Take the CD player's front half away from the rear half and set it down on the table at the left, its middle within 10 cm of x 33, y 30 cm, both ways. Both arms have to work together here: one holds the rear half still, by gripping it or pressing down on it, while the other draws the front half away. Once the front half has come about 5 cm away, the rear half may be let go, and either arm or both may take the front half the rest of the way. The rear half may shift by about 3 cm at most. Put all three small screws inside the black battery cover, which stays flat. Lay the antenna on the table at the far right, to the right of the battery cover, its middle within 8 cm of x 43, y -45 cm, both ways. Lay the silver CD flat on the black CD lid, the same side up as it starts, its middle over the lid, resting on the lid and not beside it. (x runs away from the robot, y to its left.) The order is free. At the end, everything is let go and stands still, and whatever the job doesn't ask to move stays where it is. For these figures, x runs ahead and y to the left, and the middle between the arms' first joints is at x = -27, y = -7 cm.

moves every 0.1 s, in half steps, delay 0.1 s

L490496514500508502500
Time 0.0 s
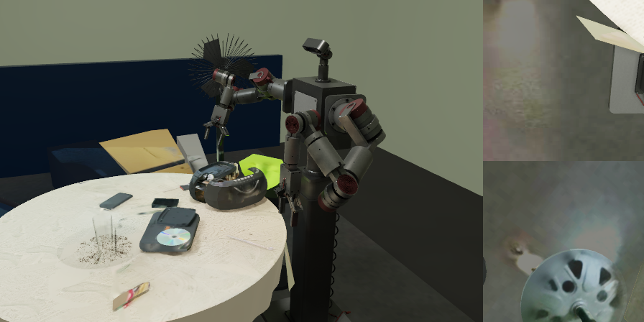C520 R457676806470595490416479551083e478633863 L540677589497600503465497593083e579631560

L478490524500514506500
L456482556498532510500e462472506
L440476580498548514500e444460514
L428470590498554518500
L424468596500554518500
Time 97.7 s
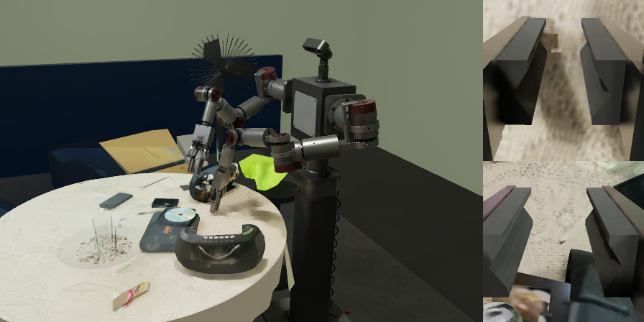C520 R446671692477588459412499548027e490635770 L468711681477596512545499589017e535615627

L500504500
L500504500
L500504500
L500504500e498492502
L500500500
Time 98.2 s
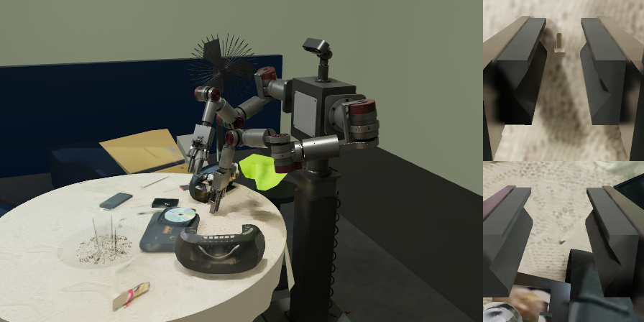C520 R446671692477588459412499548027e490635770 L468711680477596512545500589017e535616627

L500500500
L502500500
L502498500
hold
hold
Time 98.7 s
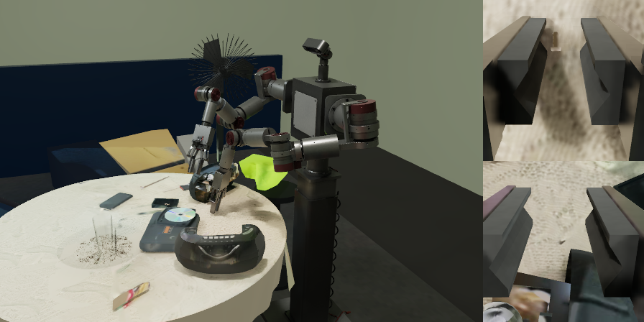C520 R446671692477588459412499548027e490635770 L469711681477596512545500589017e535615627

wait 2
L498498498
L498496498
L496498498
L496500496
L498502500
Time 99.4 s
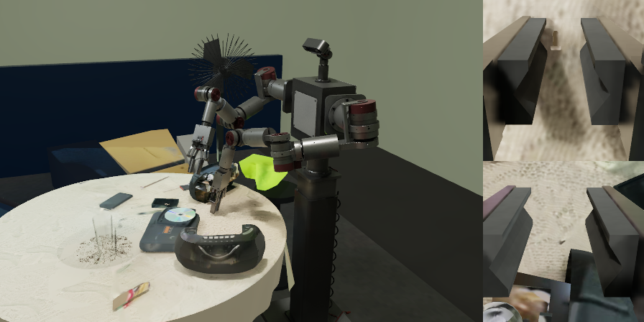C520 R446671692477588459412499548027e490635770 L468711680477597513545499589017e535614627

L498502500
hold
hold
hold
hold
L500500500500500500484
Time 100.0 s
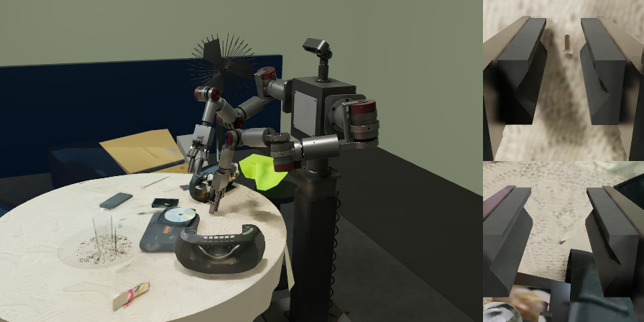C520 R446671692477588459412499548027e490635770 L468711679477596512545500589016e535614627

L502500500500500500484
L500500500500500500494
hold
hold
hold
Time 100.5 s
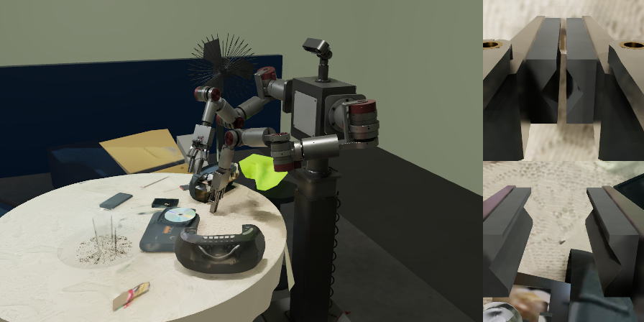C520 R446671692477588459412499548027e490635770 L467711679477596512545500589003e535614627

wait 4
L504498500498508500498
L506494500498514498498
L516492500498528498498
L524490500496540498498
L528492498494546498498
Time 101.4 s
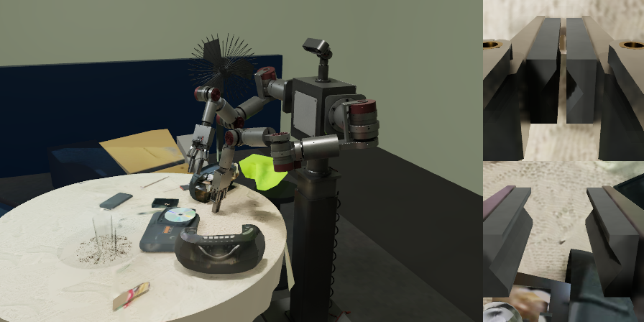C520 R446671692477588459412499548027e490635770 L471711680480597513560501580003e535614626

L530494500494550496498
L532496500494550496498
L532496500496548496498
L534498500496550496498
L534498500494550496498
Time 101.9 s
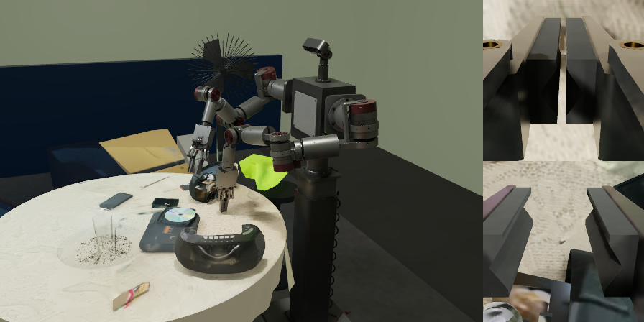C520 R446671692477588459412499548027e490635770 L479710680490598516590502543003e535613624

L534500500494550498498
L532502502494550498498
L532504500494548496498
L532504502494548496498
L526504502496540498498
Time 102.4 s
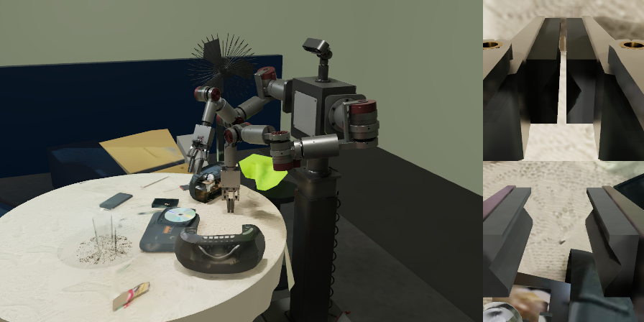C520 R446671692477588459412499548027e490635770 L488711679500599513600501496003e535613626

L520504502496530498498
L512506500498520498498
L506506502498512500498
hold
hold
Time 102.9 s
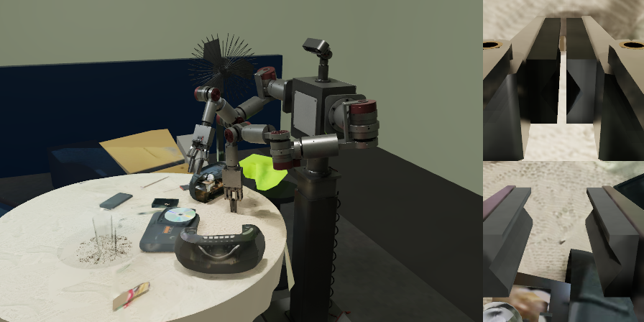C520 R446671692477588459412499548027e490635770 L491711680503599511597500475003e535613628

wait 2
L500500500500500500514
L500498500500500500513
L500498500500500500511
hold
R508516492502498500500 L502480496
